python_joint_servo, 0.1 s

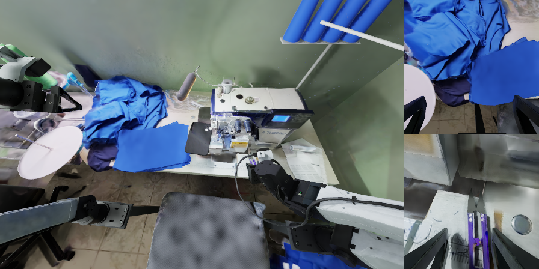R joints 54 87 24 9 26 31, 240 -198 22, 67 17 -73, 24 -97 -1, 50. L joints 13 77 97 -83 6 11, 278 447 314, 46 1 -89, 1 -100 0, 98. Camera 62 -3 566, 50 8 -86, 9 -100 -4
right.servo_j([0.938, 1.522, 0.422, 0.161, 0.451, 0.545])
right.gripper.move(0.050)
left.servo_j([0.227, 1.347, 1.699, -1.450, 0.099, 0.194])
left.gripper.move(0.098)

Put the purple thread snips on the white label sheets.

right.servo_j([0.930, 1.562, 0.378, 0.209, 0.430, 0.527])
right.gripper.move(0.051)
